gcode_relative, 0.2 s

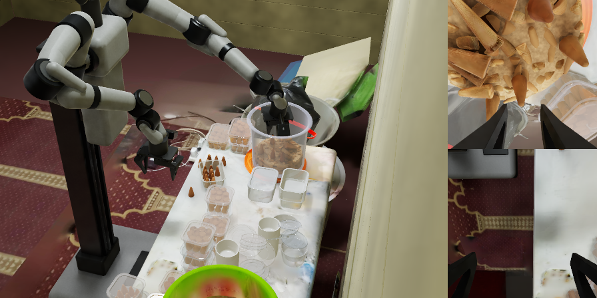R 267 -215 167, -4 -1 -100, 100 -1 -4, 89. L 536 171 120, -15 13 -98, -89 -44 8, 31. Camera 846 -1446 1274, -23 76 -60, 96 29 0

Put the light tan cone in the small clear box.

T2 G91 G1 X-0.2 Y0.0 Z-1.4 A0.0 B0.0 C0.0 S32.3
